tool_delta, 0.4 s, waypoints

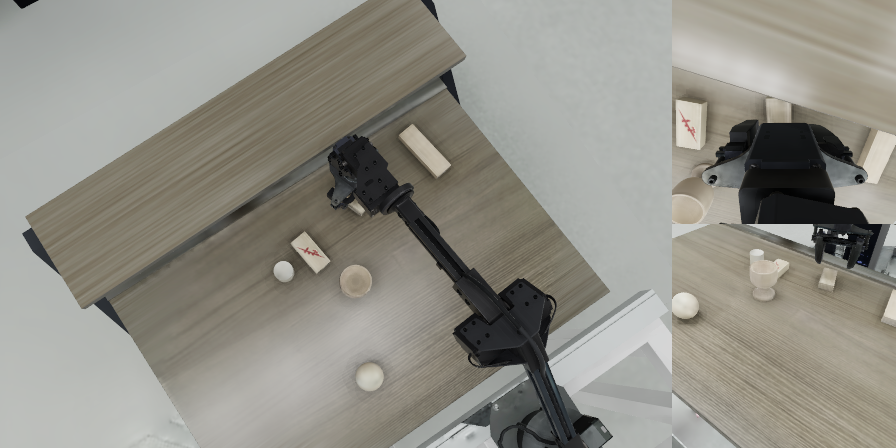R 28 880 225, 1 100 0, 61 -1 79, 51. Camera 934, 0 98 19, 100 0 0

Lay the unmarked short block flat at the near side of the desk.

R494492517499501498499
